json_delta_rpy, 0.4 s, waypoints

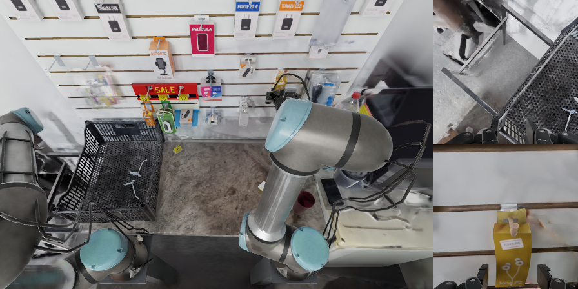R 623 -302 447, 95 -5 -31, -6 -100 -1, 62. L 271 678 421, 7 6 -100, 64 -77 0, 37. Camera -128 -32 1162, 55 0 -83, 0 -100 0

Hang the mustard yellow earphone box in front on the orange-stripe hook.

{"right": {"position": {"x": 22.0, "y": -1.1, "z": -0.1}, "rotation": {"roll": 0.1, "pitch": 0.0, "yaw": -0.4}}, "left": {"position": {"x": -0.2, "y": -0.1, "z": -0.2}, "grip": 0.41}}
